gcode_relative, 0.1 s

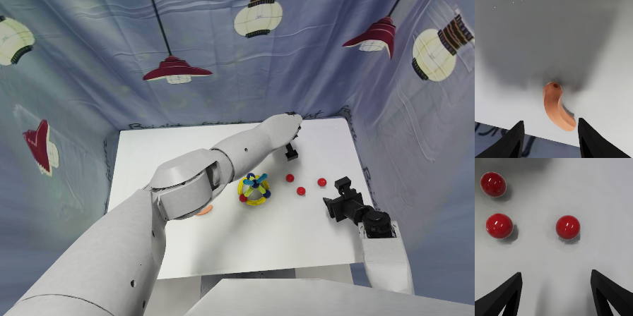R 381 -279 83, 61 19 -77, 39 -92 8, 60. L 633 -108 50, 28 0 -96, -36 93 -11, 47. Base. Head 0 66. Camera 161 60 897, 41 0 -91, 0 -100 0

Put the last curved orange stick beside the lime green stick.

T1 G91 G1 X0.0 Y0.0 Z0.0 A0.0 B0.0 C0.0 S60.4
T2 G91 G1 X2.5 Y-0.1 Z-7.9 A0.0 B-0.3 C0.3 S47.4
